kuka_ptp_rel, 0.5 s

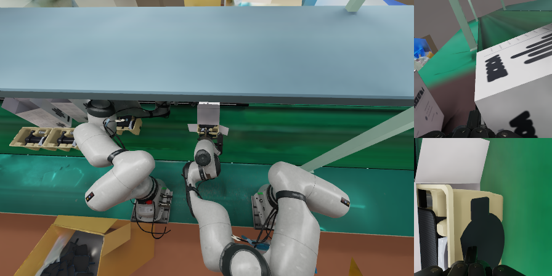R joints -29 -80 114 -143 91 155 106, 344 42 89, 69 0 -73, -73 0 -69, 0. L joints -132 -86 118 -94 -15 137 140, 659 90 74, 5 -98 -21, -93 3 -37, 0. Camera -100 -1 923, 46 4 -89, 5 -100 -2

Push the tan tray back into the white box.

R: PTP_REL {A1 -8.51, A2 0.52, A3 -0.14, A4 4.43, A5 3.46, A6 1.77, A7 -7.77}
L: PTP_REL {A1 -0.86, A2 1.71, A3 1.42, A4 0.04, A5 -3.51, A6 -0.52, A7 2.15}
